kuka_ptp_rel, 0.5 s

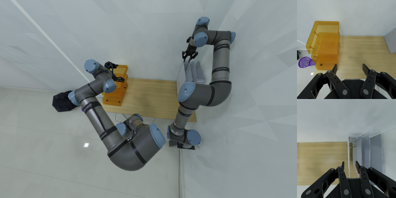R joints 81 -69 51 -78 -89 -7, 669 -266 429, 10 -1 -99, -4 -100 0, 43. L joints -45 -54 -111 -87 69 43, 374 356 409, 46 -4 -89, -3 -100 3, 88. Camera -118 13 963, 51 9 -86, 10 -99 -4

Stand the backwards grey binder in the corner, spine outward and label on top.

R: PTP_REL {A1 -0.52, A2 -1.47, A3 8.96, A4 -7.50, A5 0.16, A6 -1.52}
R: GRIP(42.2)
